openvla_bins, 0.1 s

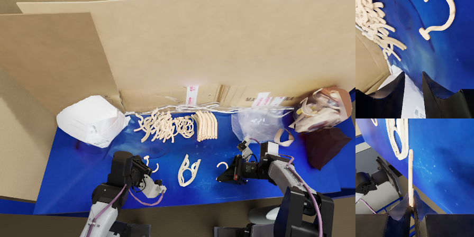R 164 228 852, -82 8 57, 53 50 68, 2. L -153 160 851, 33 -15 93, -42 86 28, 22. Camera 921, 1 -42 -91

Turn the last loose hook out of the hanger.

128 131 133 130 130 126 0 128 128 128 128 128 128 65
